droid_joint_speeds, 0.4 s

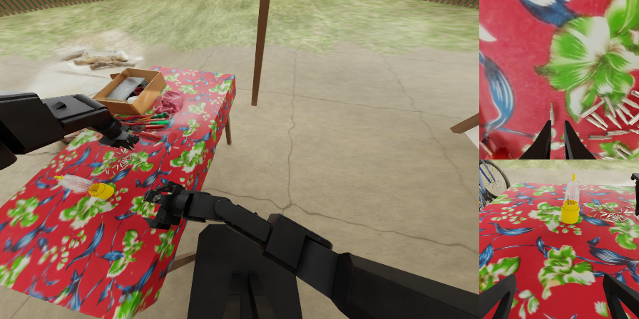R joints -9 -7 62 -88 -7 21 25, 309 294 92, 10 96 -27, 99 -11 0, 82. L joints 68 -50 -96 47 -34 -58 35, 569 524 29, -1 1 -100, -96 28 1, 11. Torso joints 71. Base. Camera 217 26 521, 51 1 -86, 1 -100 0

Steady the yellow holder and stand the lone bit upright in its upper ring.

[0.00, 0.00, 0.00, 0.00, 0.00, 0.00, 0.00, 0.18, -0.04, 0.03, 0.00, -0.06, 0.00, 0.04, 0.00, 0.87, 0.000, 0.000, 0.000, 0.000]
